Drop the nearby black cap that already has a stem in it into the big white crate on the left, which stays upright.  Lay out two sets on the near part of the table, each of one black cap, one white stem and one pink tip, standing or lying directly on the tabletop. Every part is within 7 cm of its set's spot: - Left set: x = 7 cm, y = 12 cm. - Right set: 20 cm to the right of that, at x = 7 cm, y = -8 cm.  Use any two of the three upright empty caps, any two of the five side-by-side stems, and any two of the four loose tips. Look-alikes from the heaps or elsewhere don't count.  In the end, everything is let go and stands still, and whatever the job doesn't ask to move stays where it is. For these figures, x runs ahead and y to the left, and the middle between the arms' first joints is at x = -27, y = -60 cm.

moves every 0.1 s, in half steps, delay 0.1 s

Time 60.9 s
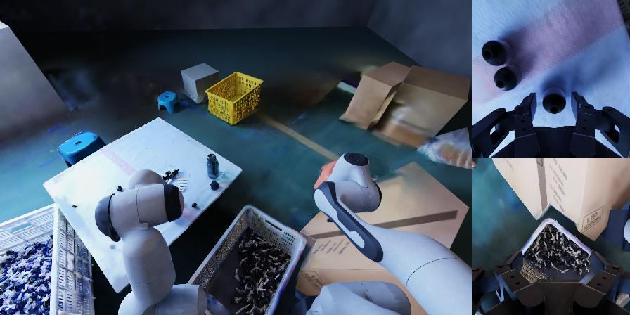C548 R592705354502600500507500400085e598622236 L404778385501600500544500410035e435629316

L500498500500500500465
L501498498500500500474
L501500498498500499475
L501500498498500499475
L501500498498500499475
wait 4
L501472498
L501444498
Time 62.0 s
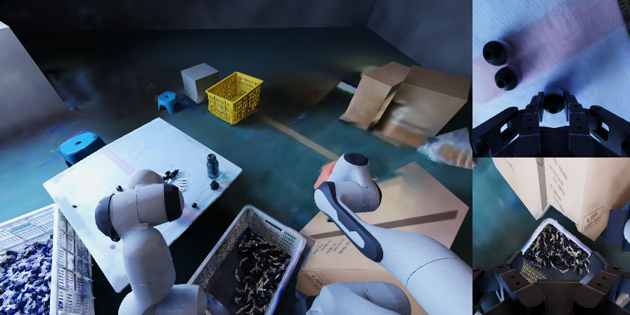C548 R592705354502600500507500400085e598622236 L404777385501600500544500410024e435628315

L492422468500496500490
L487406435
L484422403499494502490
L487444382499492502490
L493464379499492502490
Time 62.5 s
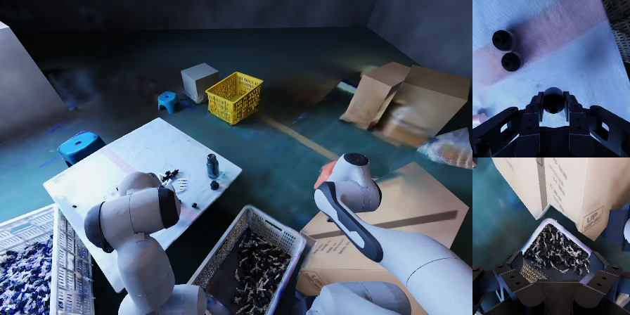C548 R592705354502600500507500400085e598622236 L399766376501600500546499411024e435622305

L496480380499492502490
L495490384501494503490
L491494391503494503490
L489510401505494504490
L490520415505494504490
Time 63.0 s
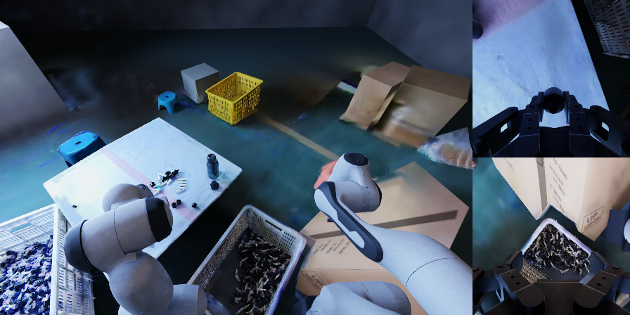C548 R592705354502600500507500400085e598622236 L397767358502600498550497413024e434618295

L494526430505496504490
L497524444505498504490
L498526464505500504490
L498526479
L498528490
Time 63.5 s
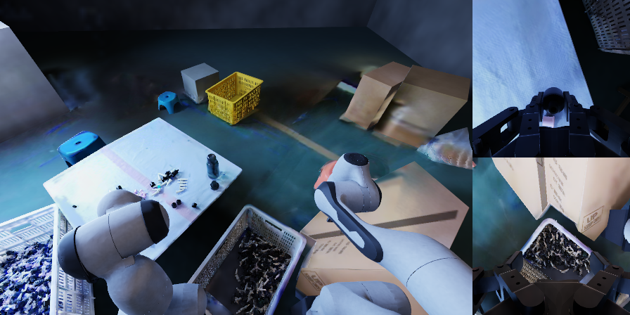C548 R592705354502600500507500400085e598622236 L396771350502600498552498414024e433618294

L498530495
L500530496
L499528497
L497524497
L496518498
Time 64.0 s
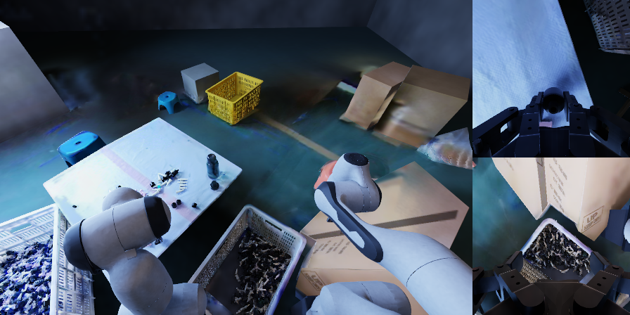C548 R592705354502600500507500400085e598622236 L397775349502600498551498414024e433619298

L494510499
L495506502
L495504502
L498504499504500502525
L500504496504500502525
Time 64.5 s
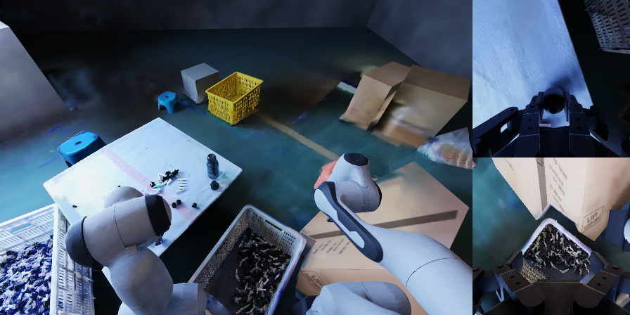C548 R592705354502600500507500400085e598622236 L397776349501600499551498414028e432620299

L501504494504500502525
L501504494501500503517
L501502494501500503509
L501502494
L502502495
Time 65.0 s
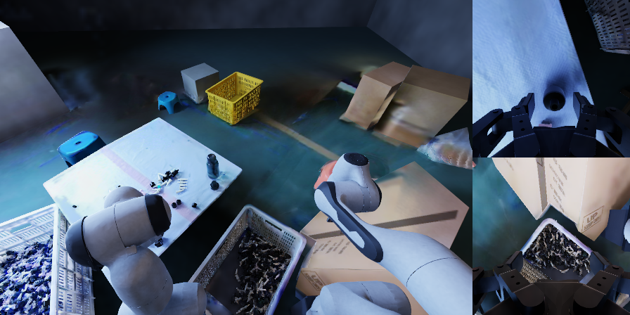C548 R592705354502600500507500400085e598622236 L396776349501600499552499414049e432620299

L502502495
L502502495
L502502495
hold
hold
hold
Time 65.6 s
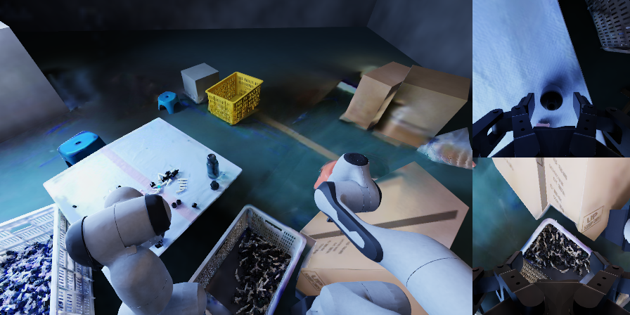C548 R592705354502600500507500400085e598622236 L397777348501600500552499414049e432620299

hold
hold
L502470501
L503442499
L507430525501496498500
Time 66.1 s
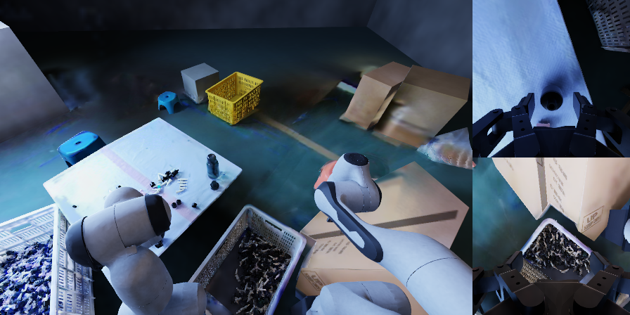C548 R592705354502600500507500400085e598622236 L396775349498600499551500414049e433619297

L514424548502494496500
L517434556501494494500
L514454572500494496500
L512474582497494497500
L509488587495492496500
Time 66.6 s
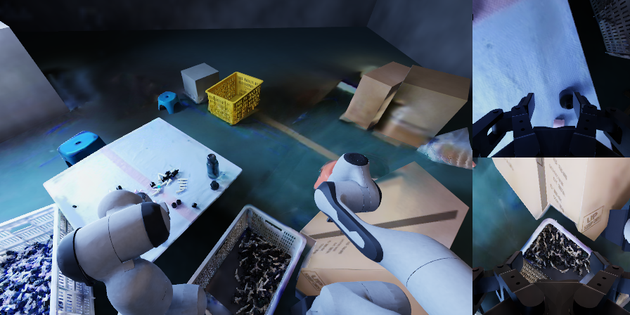C548 R592705354502600500507500400085e598622236 L398765360499600503554503416049e434618294

L511500594493492495500
L510510601493492495500
L510514601493492495500
L511516603493490495500
L511516603493490495500
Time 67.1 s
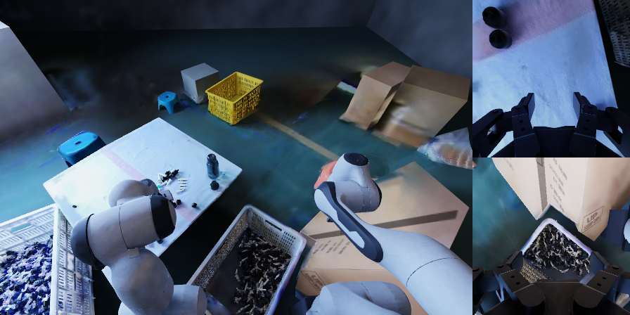C548 R592705354502600500507500400085e598622236 L400765375498600502556503417049e436620301

L511514599493490495500
L508512576495492496500
L506512566496494494500
L506510555496494494500
L506506551494494493500
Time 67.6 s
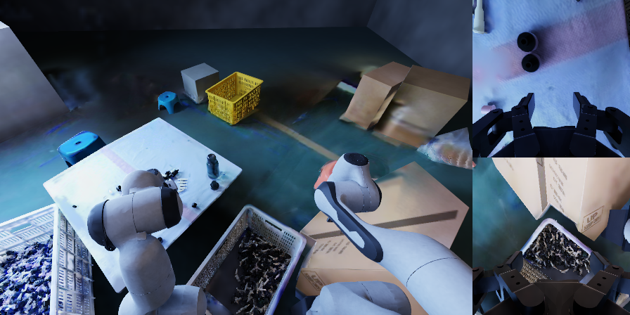C548 R592705354502600500507500400085e598622236 L401767389498600502559503419049e436625310

L508504547494494493500
L508504541496494494500
L510504537496496494500
L510504531496496494500
L509502528496496494500
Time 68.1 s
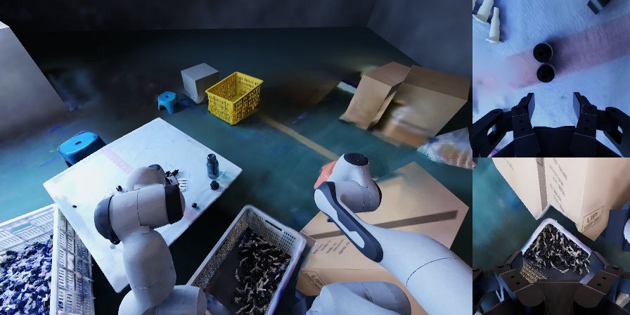C548 R592705354502600500507500400085e598622236 L401767395497600502560503420049e437627314

L509502528497496492500
L508500526497496492500
L508500521497496492500
L507500514496496494500
L507500510494496493500
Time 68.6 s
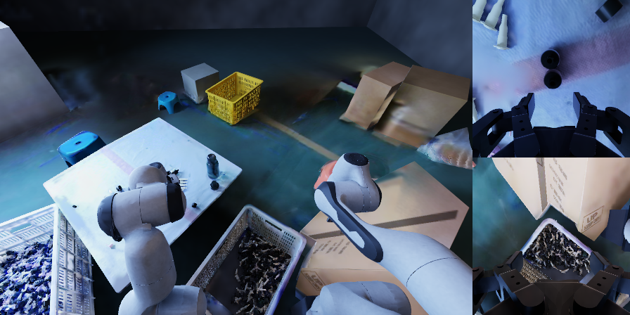C548 R592705354502600500507500400085e598622236 L401767398497600502560503420049e437629316

L508500508494498493500
L508500508496498494500
L508500508496498494500
L506500507498498495500
L502500505
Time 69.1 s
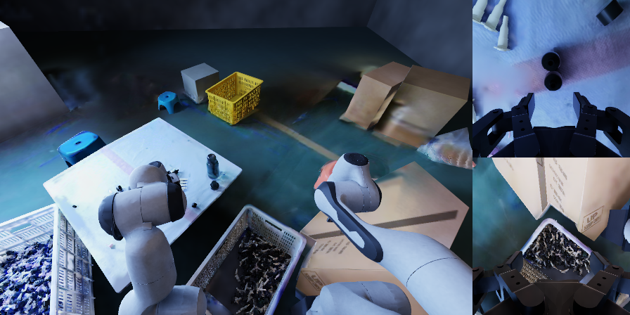C548 R592705354502600500507500400085e598622236 L402767399499600500562501422049e437629317

hold
hold
hold
L497500497
L497498497
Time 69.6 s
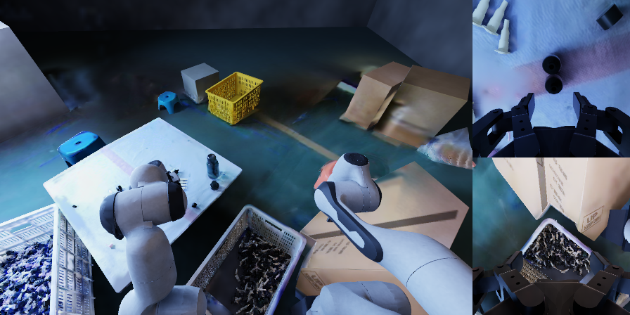C548 R592705354502600500507500400085e598622236 L403768399500600500562500421049e437630317

L497498497
L497498497
hold
hold
hold
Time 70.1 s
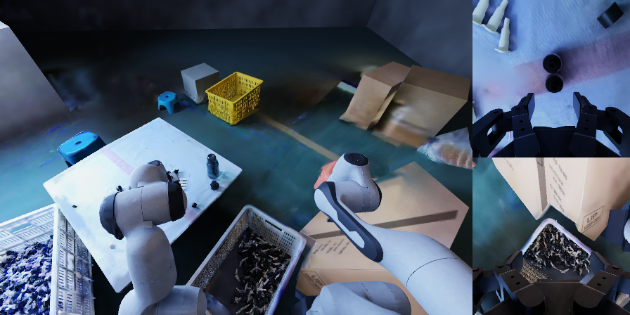C548 R592705354502600500507500400085e598622236 L402768399500600500562500421049e437630318

hold
L511508505
L520518513
L520518513
L516528514
L510534513
L502536514
L500536515
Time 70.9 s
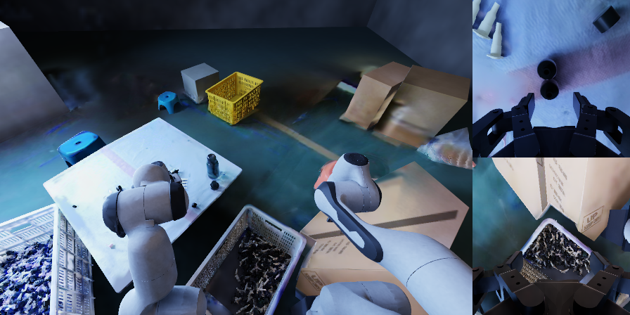C548 R592705354502600500507500400085e598622236 L405771399501600498561498421049e438631320

L499534517
L498530519
L498528519
L498528519
L499522517
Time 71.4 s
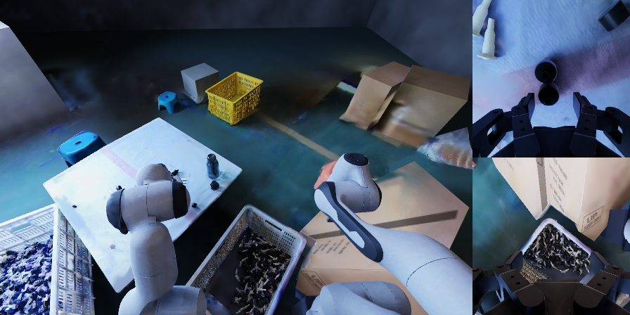C548 R592705354502600500507500400085e598622236 L405775399501600498562498421049e438633322

L499518517
L499512517
L499508517
L499508517
L497508516
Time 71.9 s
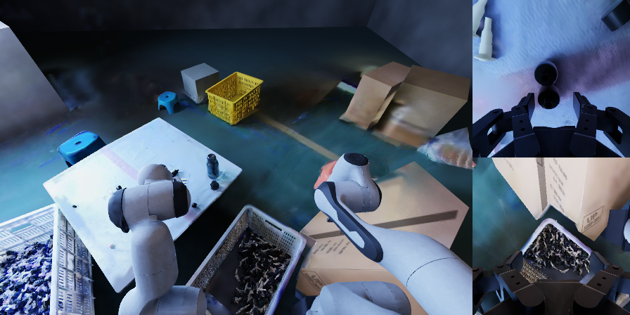C548 R592705354502600500507500400085e598622236 L405776399500600498562498421049e438634323

L499508513
L497506507
L498504504
hold
hold
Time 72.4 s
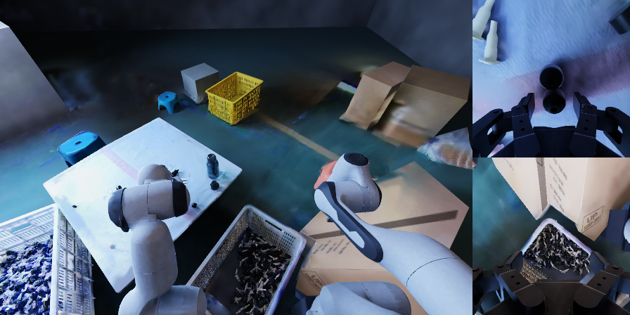C548 R592705354502600500507500400085e598622236 L405778401500600500562500421049e437635324

hold
hold
L501498498500500500460
L501498498500500500460
L501498498500500500460
L501498498500500500463
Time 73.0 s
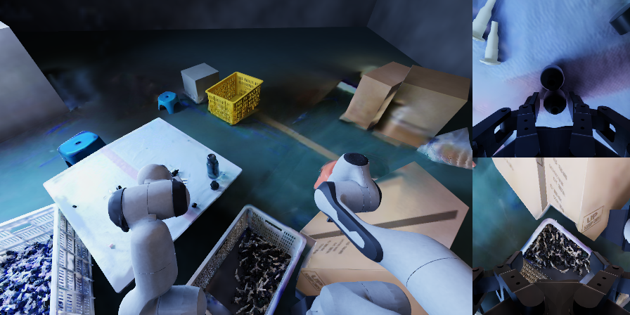C548 R592705354502600500507500400085e598622236 L405778401500600500562500421026e437635324

L501498498500500500472
L501498498500500500476
L501498498500500500476
L501498498500500500476
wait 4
L501466498
L499434497
L479422478498494499490
L461422454496488498490
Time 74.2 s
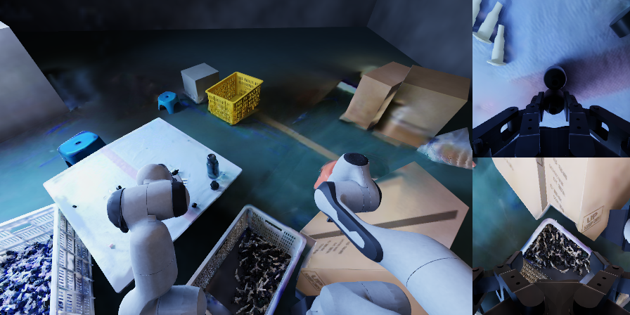C548 R592705354502600500507500400085e598622236 L403772402501600502563501422024e436632321

L445430432496484500490
L437452415494480499490
L434470407494480499490
L434482407494478499490
L452488426494484499490
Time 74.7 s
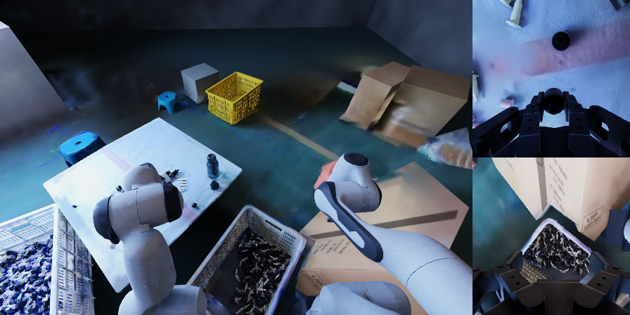C548 R592705354502600500507500400085e598622236 L391765391501600502571501430024e434627313

L452492431496484500490
L449492432496482500490
L439492425497480501490
L451492439497484501490
L447492437497482501490
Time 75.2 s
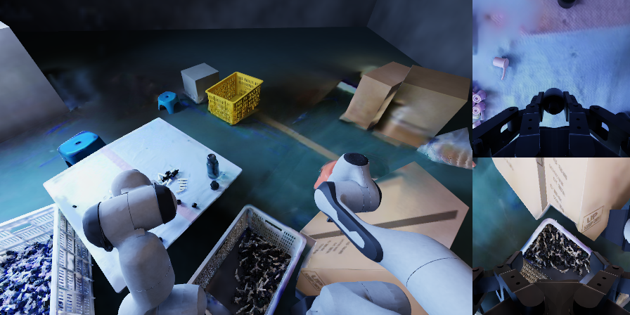C548 R592705354502600500507500400085e598622236 L380765380501600500578499438024e431625310

L445492436499482502490
L439492431499480502490
L452494441500482500490
L448492440500482500490
L446494439500482500490
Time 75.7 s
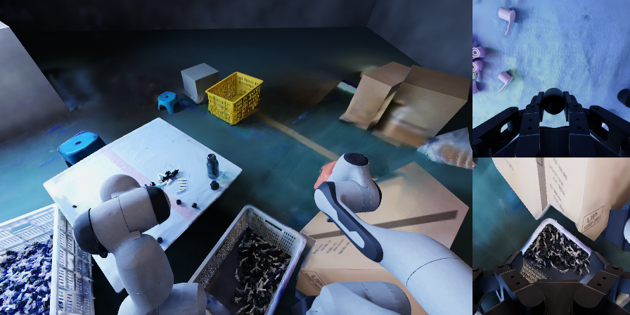C548 R592705354502600500507500400085e598622236 L371765371501600499584499446024e428624307

L438494433502480501490
L452494446502484501490
L449496442502484501490
L447496442502482501490
L441498435500480500490
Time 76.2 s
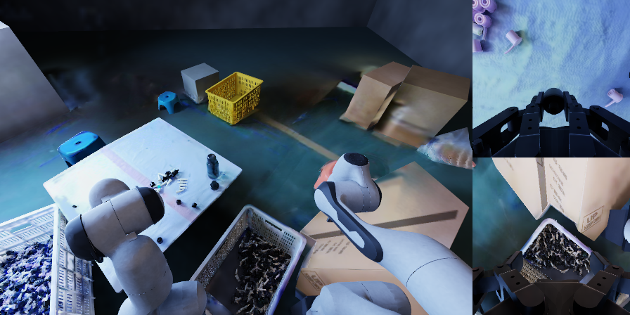C548 R592705354502600500507500400085e598622236 L360765361500600500590500456024e425624305

L452498446500484500490
L450512445500486500490
L454524451500486500490
L454534451500486500490
L456538456497488501490
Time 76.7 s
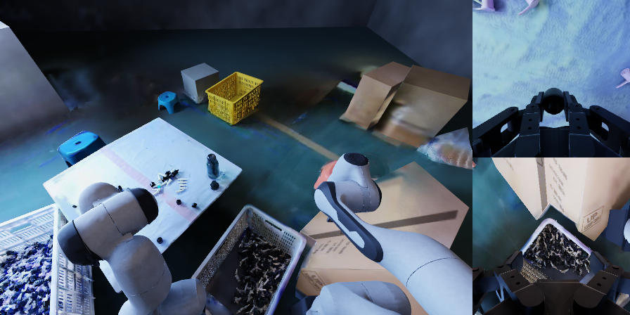C548 R592705354502600500507500400085e598622236 L350766350501600501594499466024e422625305

L467544470497492501490
L480544487
L487544499
L491540505
L489536506
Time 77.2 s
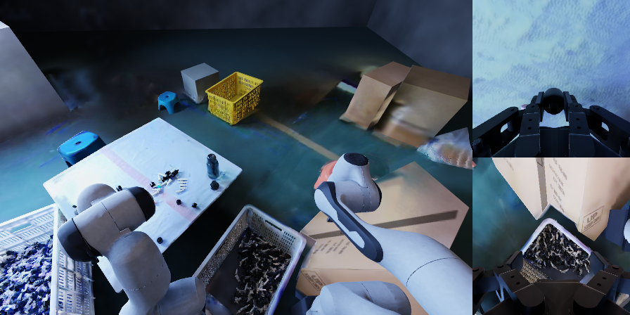C548 R592705354502600500507500400085e598622236 L348772347501600501595499469024e419627307

L487532505
L487528505
L488522503
L488516503
L489512506
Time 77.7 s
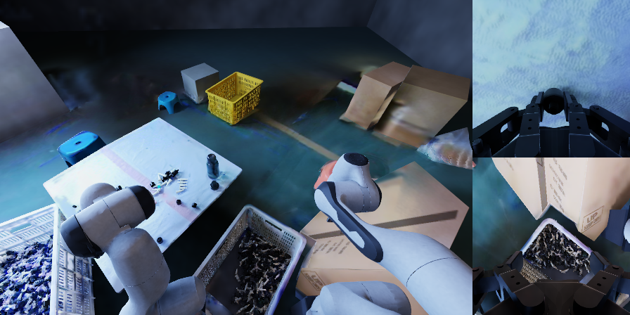C548 R592705354502600500507500400085e598622236 L348775347501600500595499469024e417629310

L489510506
L489508506
L495508502500500500526
L499508497500500500526
L502506496500500500526
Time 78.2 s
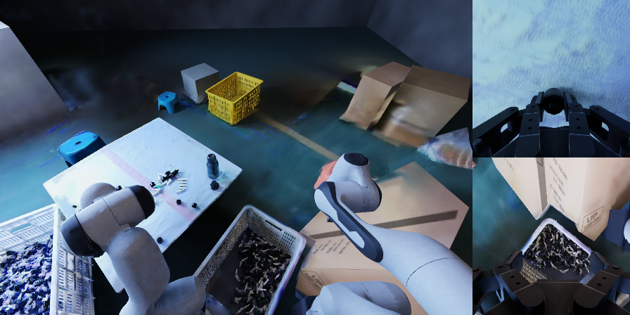C548 R592705354502600500507500400085e598622236 L347776347501600500595499469032e417630310

L503502497500500500517
L503500497500500500509
hold
hold
hold
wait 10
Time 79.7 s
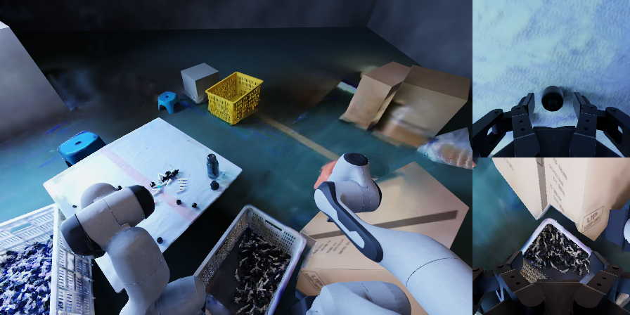C548 R592705354502600500507500400085e598622236 L347777347501600500595499469049e417629310

L504464502
L504432500
L523424521500508500500
L543428541498514499500
L562442558497518497500
L554464541495512498500
L553480543493514497500
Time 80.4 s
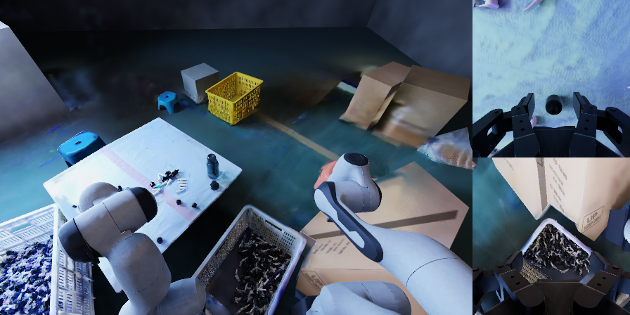C548 R592705354502600500507500400085e598622236 L353766357499600503592502460049e422625306

L550492544493516497500
L554496555493520497500
L544494548493516497500
L544494554492518499500
L541496560492520499500
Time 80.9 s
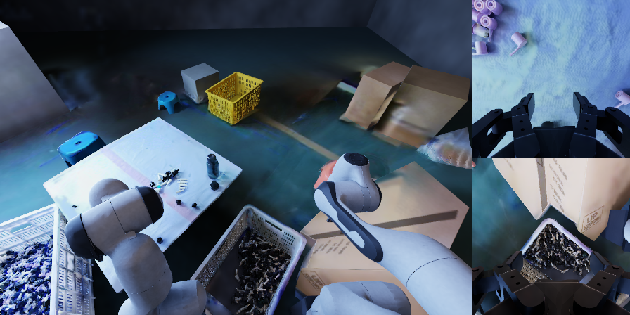C548 R592705354502600500507500400085e598622236 L362766366500600503587502451049e425625307

L545498570492524499500
L534502557492518499500
L534506561491520500495
L533510563491522500495
L538510572490526502500
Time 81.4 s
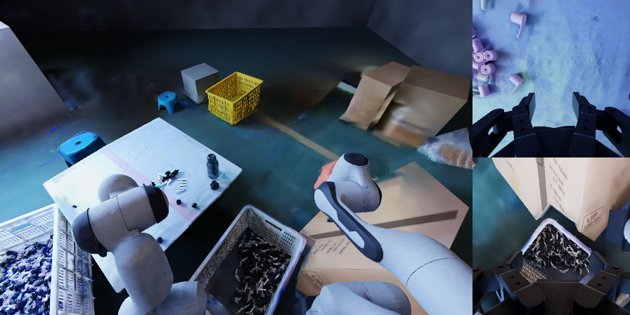C548 R592705354502600500507500400085e598622236 L371765377501600504580502440044e428626309

L529510559491520500500
L532510562490522502500
L533512565488524501500
L538510572488526501500
L528510560491522500500
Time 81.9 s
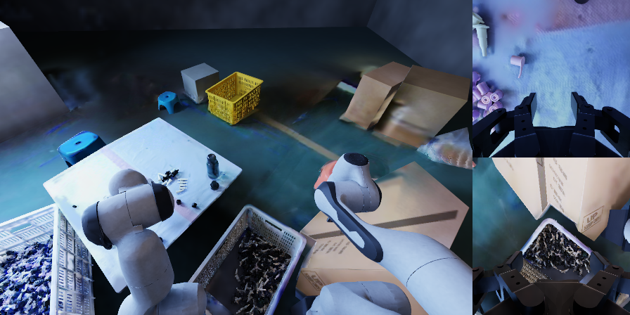C548 R592705354502600500507500400085e598622236 L379765390501600504571502430044e430628314

L529512563490522502500
L530512566490524502500
L537512573490526502500
L530512561490522502500
L531512564490522502500
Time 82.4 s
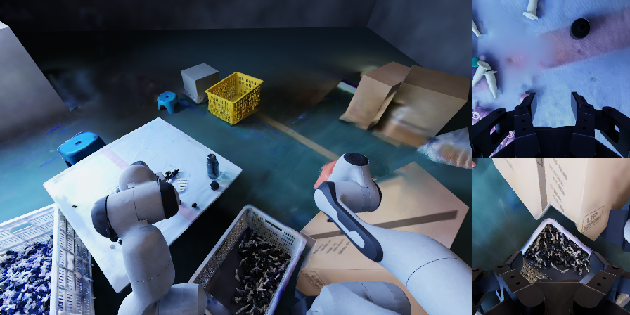C548 R592705354502600500507500400085e598622236 L388765402502600504561502421044e432631319

L532514567490524502500
L534512572490524502500
L527512562491520505500
L522512558491520505500
L518512549491518505500
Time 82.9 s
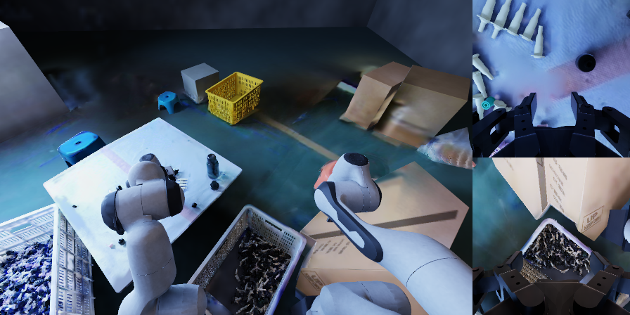C548 R592705354502600500507500400085e598622236 L397766414502600504550503413044e434635324

L514512543489516504500
L510512537489514504500
L506510531489512504500
L504510526491510505500
L501510522491510505500
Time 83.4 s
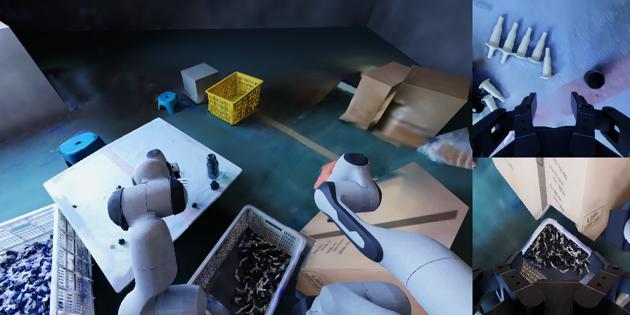C548 R592705354502600500507500400085e598622236 L400766421502600504544502410044e434638327

L501510518491508505500
L501510518491508505500
L501508518491508505500
L499508513491506505500
L496508509489506504500
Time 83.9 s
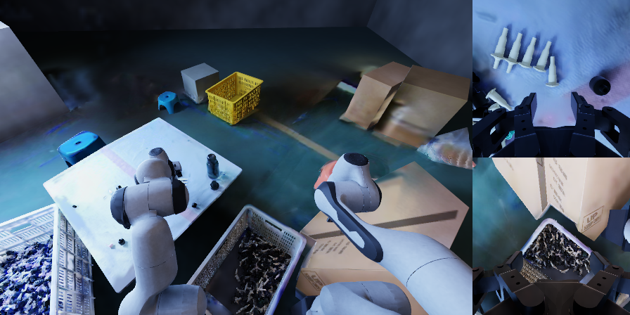C548 R592705354502600500507500400085e598622236 L402767423502600504541503409044e435640328

L494508504489504504500
L490508502491504505500
L490508502492502503500
L491508500492502503500
L491506500492502503500
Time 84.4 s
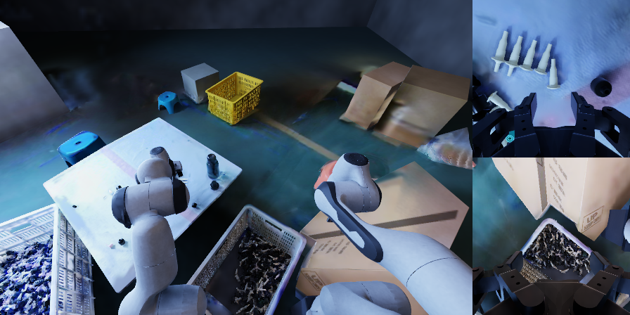C548 R592705354502600500507500400085e598622236 L402767424502600502539501408044e435641329

L490504502494500504500
L491502500
L494500499
hold
hold
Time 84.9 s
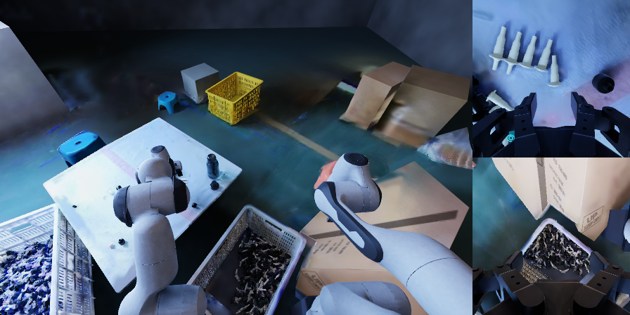C548 R592705354502600500507500400085e598622236 L400768424500600499539499408044e435642330

L503498499
L504498500
L503498499
hold
hold
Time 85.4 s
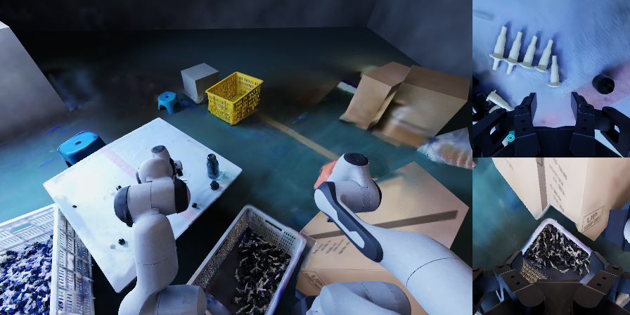C548 R592705354502600500507500400085e598622236 L401768424500600499539499408044e435642331

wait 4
L513514501
L521526503
L524534504
L520540504
L513540506
L505538509
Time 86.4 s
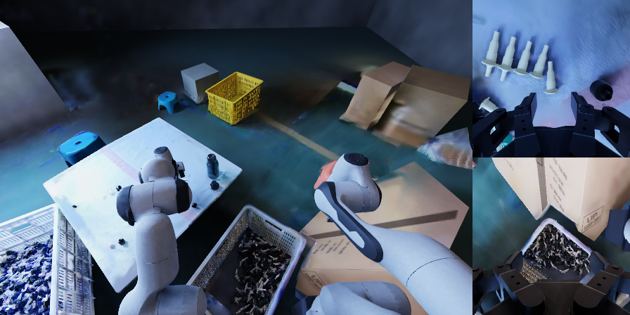C548 R592705354502600500507500400085e598622236 L404771423500600497539497408044e436644332

L501534513507498499500
L502530516507498499500
L502530516507498499500
L503528517507498499500
L503524517508498497500
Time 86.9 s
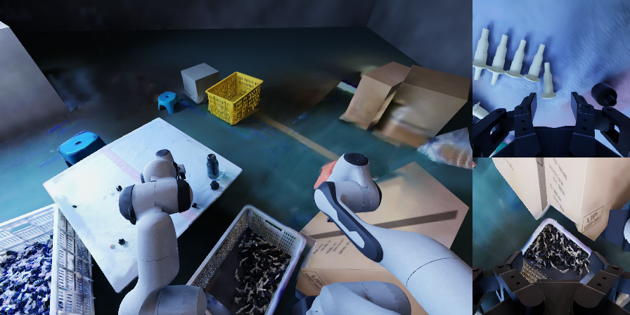C548 R592705354502600500507500400085e598622236 L403776422499600496539497408044e436646333

L505520518508498497500
L504514519508498497500
L504510519508498497500
L504510519508498497500
L504510519508498497500
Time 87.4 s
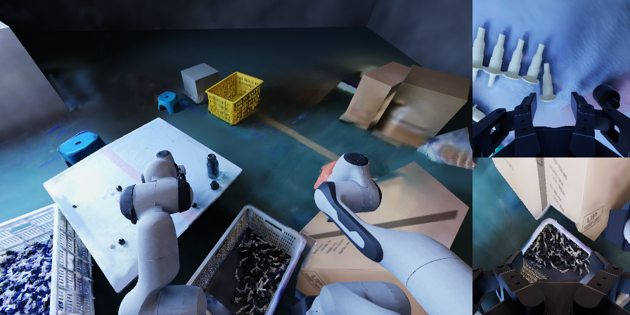C548 R592705354502600500507500400085e598622236 L404777423499600497539498408044e436647334

L504510515506498496500
L502508510
L499504506
hold
hold
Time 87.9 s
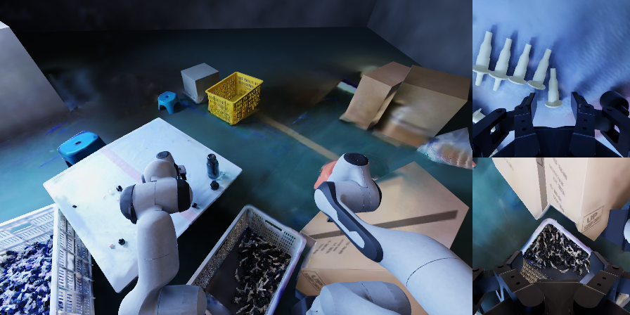C548 R592705354502600500507500400085e598622236 L404778425500600499540499409044e435647335

hold
hold
hold
L502500496
L500500496
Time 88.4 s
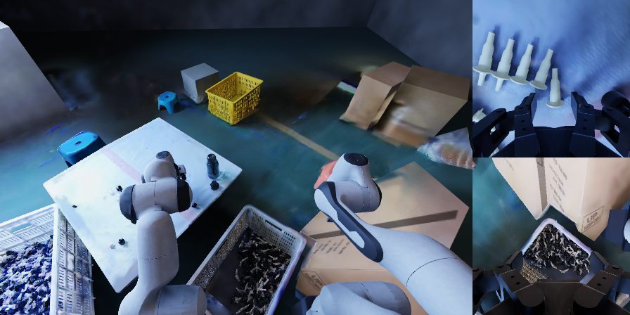C548 R592705354502600500507500400085e598622236 L404778425501600500540500408044e435647335

L500500496
L500500496
L500500496
L500500496500498500460
L500500496500498500460
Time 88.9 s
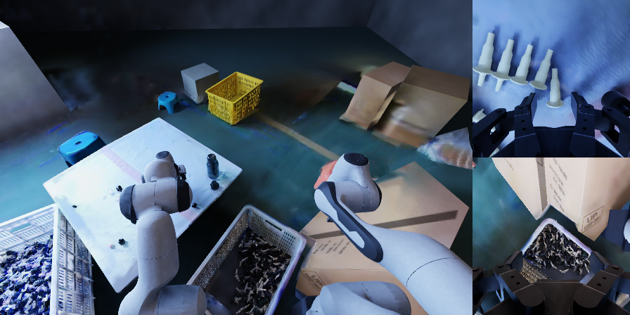C548 R592705354502600500507500400085e598622236 L404778425501600500540500408036e435647335

L500500496500500500460
L500500496499500502468
L500498496499500502477
L499498497499500502487
L499498497499500502488
